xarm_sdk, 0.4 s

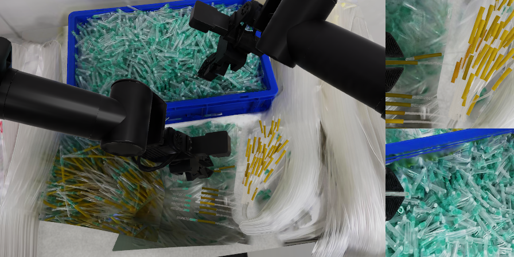R 560 45 157, 2 44 -90, 100 -3 1, 5. L 330 1 56, 6 -44 -90, -99 -14 0, 13. Camera 157 17 803, 35 5 -93, 14 -99 0
right.set_servo_cartesian([559.9, 44.9, 156.9, 179.6, -26.2, 88.3])
right.set_gripper_position(38)
left.set_servo_cartesian([329.9, 1.3, 55.9, 179.8, -26.1, -81.9])
left.set_gripper_position(106)

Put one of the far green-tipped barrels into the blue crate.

right.set_servo_cartesian([563.7, 45.2, 152.8, 179.9, -26.2, 88.6])
right.set_gripper_position(0)
left.set_servo_cartesian([331.2, -4.8, 54.9, 180.0, -26.3, -81.8])
left.set_gripper_position(100)
